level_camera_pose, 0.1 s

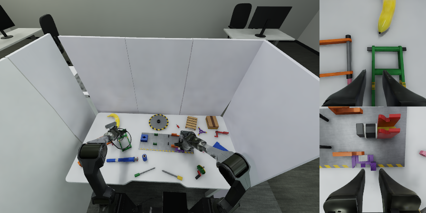R 170 862 408, 0 97 25, 100 2 -8, 22. L -331 876 515, -23 87 44, 89 0 47, 27. Camera 944, 0 73 68, 100 0 0
R543715352500597525600502492022 L417719379477587544589500547027

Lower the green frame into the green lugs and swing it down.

R543715352500597525600502492021 L415724382476587544588501547026
